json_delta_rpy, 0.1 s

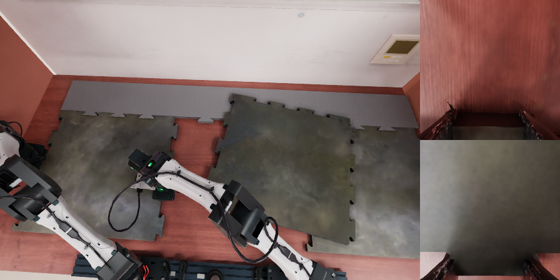R 247 183 14, 1 6 -100, 100 -1 1, 44. L 313 674 16, 0 25 -97, 100 -1 0, 44. Camera 43 17 832, 45 3 -89, 6 -100 -1

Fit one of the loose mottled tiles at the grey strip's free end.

{"right": {"position": {"x": -6.1, "y": -0.3, "z": -2.0}, "rotation": {"roll": -0.1, "pitch": 0.6, "yaw": 0.1}, "grip": 0.03}, "left": {"position": {"x": -5.5, "y": 1.3, "z": -1.1}, "rotation": {"roll": 0.3, "pitch": 0.7, "yaw": 0.1}, "grip": 0.03}}
